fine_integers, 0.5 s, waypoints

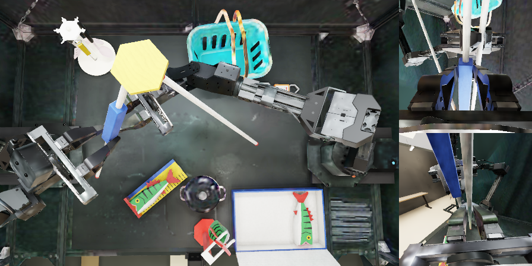R 62 171 349, -57 81 15, 82 58 -4, 7. L 37 163 400, 60 -72 -35, 76 65 -2, 20. Camera -1 3 888, 9 -1 -100, 0 -100 1
6159,17077,34868,-7034,-12843,-7549,710,3709,16287,39952,8181,17920,-5942,2032

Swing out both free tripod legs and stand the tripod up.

10416,16281,33579,-7196,-14549,-8412,272,3719,16308,39861,8180,17949,-5897,0
